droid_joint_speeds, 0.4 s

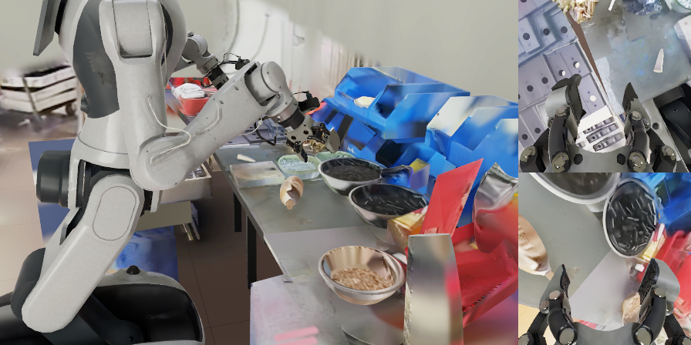R joints -79 -64 75 -126 -86 -23 82, 435 -232 167, 65 -3 -76, 57 -64 51, 95. L joints 104 -63 -119 -124 43 -33 -73, 349 365 170, 57 -25 -78, -45 -89 -5, 51. Camera -14 -1278 566, 24 90 -37, 97 -26 0

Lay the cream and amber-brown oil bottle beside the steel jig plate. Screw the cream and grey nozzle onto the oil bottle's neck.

[1.74, 1.06, -2.01, 0.18, 1.02, 0.12, 0.21, 0.21, -0.37, 0.39, 0.85, -0.03, 0.18, 0.62, -0.35, 0.58]
